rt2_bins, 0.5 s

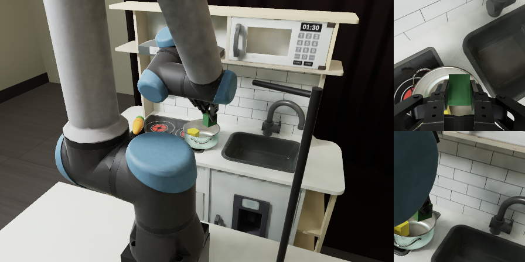R 423 53 103, 40 -24 -88, -49 -87 1, 25. Camera -379 -203 520, 82 30 -49, 35 -94 1

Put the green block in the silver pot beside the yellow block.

0 130 132 128 128 125 128 255
